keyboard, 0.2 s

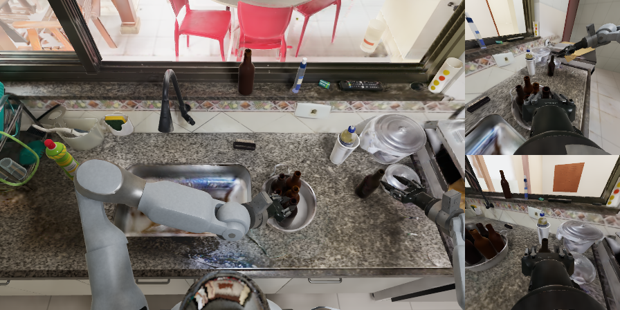R 583 951 486, -34 49 80, 92 -1 39, 55. L 218 941 389, 71 57 42, 51 -1 -86, 28. Camera 1151, 1 85 52, 100 -1 0

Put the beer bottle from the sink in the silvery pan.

L> f6 w1 x28
